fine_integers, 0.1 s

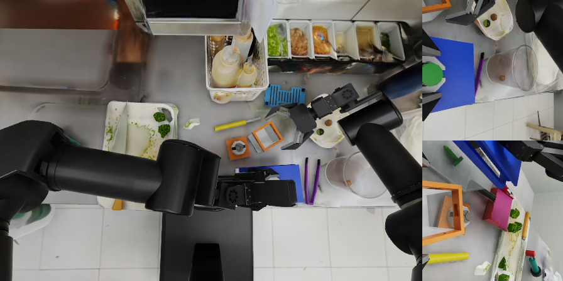R 399 -199 84, -40 78 -49, 89 45 -1, 94. L 252 -175 158, 4 -75 -66, -100 -6 1, 44. Camera 293 -6 707, 14 -1 -99, 0 -100 1
39928,-19915,8421,-11334,-18238,-6510,9384,25169,-17515,15777,17762,-16577,7957,4390

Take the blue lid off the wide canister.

40102,-20018,9464,-11304,-18264,-6580,9386,25435,-17434,17111,17623,-16509,8208,3106
